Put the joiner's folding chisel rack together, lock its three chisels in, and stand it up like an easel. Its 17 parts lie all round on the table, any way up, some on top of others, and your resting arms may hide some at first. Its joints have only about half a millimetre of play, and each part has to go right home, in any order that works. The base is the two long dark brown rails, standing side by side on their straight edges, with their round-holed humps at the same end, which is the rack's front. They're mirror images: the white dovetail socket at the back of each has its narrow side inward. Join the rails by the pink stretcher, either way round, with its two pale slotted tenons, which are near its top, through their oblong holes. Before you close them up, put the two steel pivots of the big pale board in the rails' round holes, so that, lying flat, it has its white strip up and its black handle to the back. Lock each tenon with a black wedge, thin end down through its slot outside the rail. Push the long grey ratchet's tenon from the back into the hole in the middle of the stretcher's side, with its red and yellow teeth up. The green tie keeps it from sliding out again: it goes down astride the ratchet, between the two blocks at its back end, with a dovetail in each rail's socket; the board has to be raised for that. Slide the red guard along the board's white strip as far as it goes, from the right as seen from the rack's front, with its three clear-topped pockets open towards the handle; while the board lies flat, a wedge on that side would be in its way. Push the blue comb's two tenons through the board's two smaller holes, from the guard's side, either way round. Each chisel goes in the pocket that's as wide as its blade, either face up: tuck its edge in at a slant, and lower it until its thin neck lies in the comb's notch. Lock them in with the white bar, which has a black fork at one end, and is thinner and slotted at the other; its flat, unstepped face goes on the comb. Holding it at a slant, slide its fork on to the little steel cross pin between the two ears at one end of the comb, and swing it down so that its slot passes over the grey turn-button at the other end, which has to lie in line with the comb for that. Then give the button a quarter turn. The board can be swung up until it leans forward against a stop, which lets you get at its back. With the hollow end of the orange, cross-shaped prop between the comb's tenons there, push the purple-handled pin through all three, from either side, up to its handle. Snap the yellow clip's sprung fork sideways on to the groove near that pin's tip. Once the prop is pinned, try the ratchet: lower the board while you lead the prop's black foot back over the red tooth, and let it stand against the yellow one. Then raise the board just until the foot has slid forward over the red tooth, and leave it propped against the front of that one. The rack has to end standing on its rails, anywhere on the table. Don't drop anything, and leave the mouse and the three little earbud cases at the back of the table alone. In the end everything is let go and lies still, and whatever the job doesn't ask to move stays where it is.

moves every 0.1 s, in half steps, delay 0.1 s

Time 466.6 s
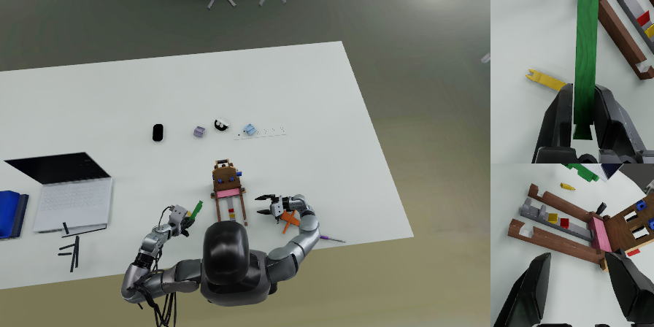C568 R506757298404529499486455588049e551720267 L442757285549577542581478445016e407710226

R499504490 L577504497507544507490
R499506487 L577504491505544509490
R500508486 L571504485502544511490
R500508489 L568506482501544513490
R500508489 L563510479501544516490
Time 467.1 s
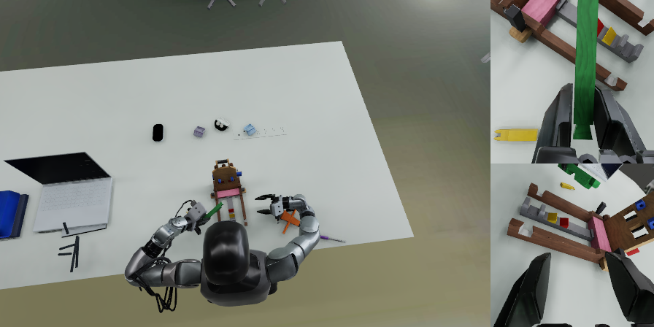C568 R506756298404529499485454588049e551721266 L457755286556577531561487422016e407712237

R500508489 L559508481502544517490
R500508489 L554510479502542520490
R500508489 L550508480504542521490
R502508487 L543510481502540523490
R500508489 L534512484504534521490
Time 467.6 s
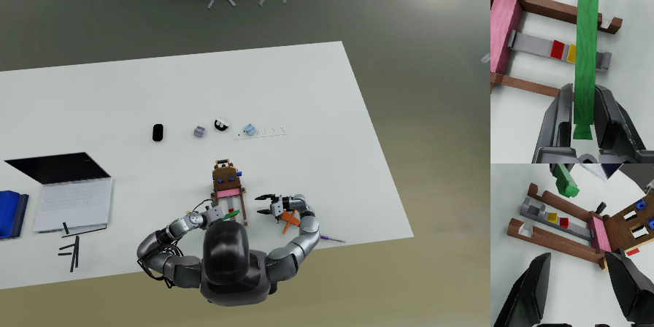C568 R506756298404529499485454588049e551721266 L471755283553583515531497405016e412717253

R500508489 L525512485501526518490
R500508489 L513516490501516513490e512484530
R500508489e503510486 L507516499503510509490e502480517
R502508487e502510484 L506520495500506503490
R502504490 L511518495499506499490
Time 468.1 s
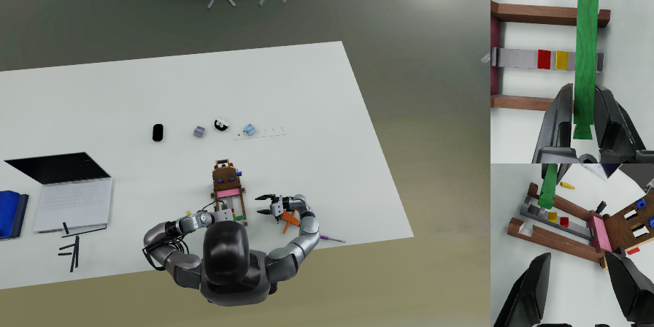C568 R506757298404529500486455588049e551721266 L474759281547588509519500402016e416716260

R499504490 L510514502503506500490
R499506487 L507512504504506502490
R499506487 L508508503503506500490
R499506487 L507502504
R500506489 L507498504
